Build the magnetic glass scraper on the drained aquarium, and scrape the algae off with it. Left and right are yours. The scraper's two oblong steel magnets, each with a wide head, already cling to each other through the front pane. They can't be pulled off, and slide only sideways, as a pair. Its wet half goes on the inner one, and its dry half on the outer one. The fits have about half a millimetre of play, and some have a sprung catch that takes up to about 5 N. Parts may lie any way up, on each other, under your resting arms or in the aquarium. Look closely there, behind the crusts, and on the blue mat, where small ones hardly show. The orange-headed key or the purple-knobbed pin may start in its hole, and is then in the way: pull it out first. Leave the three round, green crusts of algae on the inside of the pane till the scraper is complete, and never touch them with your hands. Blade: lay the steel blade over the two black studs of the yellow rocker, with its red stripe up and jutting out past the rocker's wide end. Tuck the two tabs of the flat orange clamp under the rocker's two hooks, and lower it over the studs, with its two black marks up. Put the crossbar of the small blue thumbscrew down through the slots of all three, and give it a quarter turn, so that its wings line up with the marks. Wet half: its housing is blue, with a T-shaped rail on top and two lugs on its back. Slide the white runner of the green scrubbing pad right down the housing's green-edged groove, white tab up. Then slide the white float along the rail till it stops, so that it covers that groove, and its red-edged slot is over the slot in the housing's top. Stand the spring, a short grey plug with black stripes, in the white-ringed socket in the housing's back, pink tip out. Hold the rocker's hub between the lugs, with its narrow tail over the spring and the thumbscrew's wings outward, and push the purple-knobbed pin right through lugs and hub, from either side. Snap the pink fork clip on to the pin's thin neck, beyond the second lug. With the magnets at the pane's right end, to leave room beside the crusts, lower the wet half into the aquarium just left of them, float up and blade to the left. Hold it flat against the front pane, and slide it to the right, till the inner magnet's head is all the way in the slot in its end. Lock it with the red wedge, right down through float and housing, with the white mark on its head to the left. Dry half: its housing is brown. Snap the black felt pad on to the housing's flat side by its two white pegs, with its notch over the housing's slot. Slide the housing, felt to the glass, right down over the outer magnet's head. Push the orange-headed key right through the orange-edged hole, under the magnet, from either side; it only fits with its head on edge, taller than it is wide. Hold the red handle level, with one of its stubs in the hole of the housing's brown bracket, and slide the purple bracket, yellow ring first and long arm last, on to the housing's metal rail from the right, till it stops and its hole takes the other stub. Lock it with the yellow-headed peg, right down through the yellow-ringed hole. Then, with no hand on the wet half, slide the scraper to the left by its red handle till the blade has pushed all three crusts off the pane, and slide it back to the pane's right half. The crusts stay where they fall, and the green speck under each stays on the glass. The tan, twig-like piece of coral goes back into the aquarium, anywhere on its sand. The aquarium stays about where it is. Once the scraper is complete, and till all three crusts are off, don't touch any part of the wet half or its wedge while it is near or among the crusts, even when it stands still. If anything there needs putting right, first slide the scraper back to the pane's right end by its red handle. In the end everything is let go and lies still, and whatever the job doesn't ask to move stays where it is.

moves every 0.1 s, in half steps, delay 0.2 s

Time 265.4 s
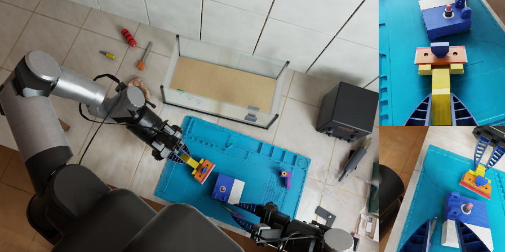C574 R535753255424551539529473592030e593666181 L498761295565562455443500418021e412666323

R520518476473530509500e496492479
R517514482477524509500e497494483
R513512483484518508500e497498488
R512510488489514505500e498498489
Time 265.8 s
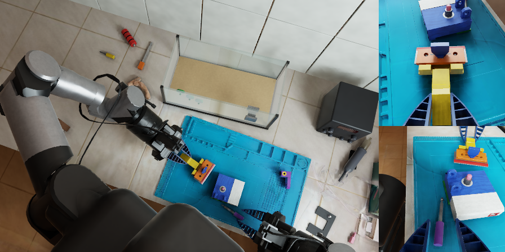C574 R540756251429554545551494586030e592665177 L498761295565562455443500418021e412666323

R508508490492508502500e499498494
R500502496e499500498
hold
hold
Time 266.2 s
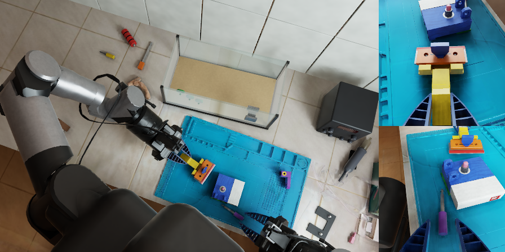C574 R541757249431555547556500583030e592665175 L498761295565562455443500418021e412666323

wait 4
R496516505498502497500e500506507
R485544514494502490500e503516524
R476546515494498490500e503518531
R482518509e503510520
